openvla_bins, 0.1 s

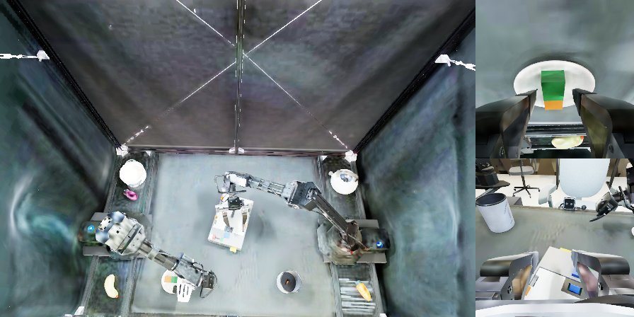R -6 289 1122, 12 99 -2, -99 12 -6, 44. L -250 497 1111, -46 39 79, -5 88 -47, 37. Camera 1251, 2 -45 -89

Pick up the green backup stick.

128 128 128 128 128 128 186 128 129 130 129 127 128 159
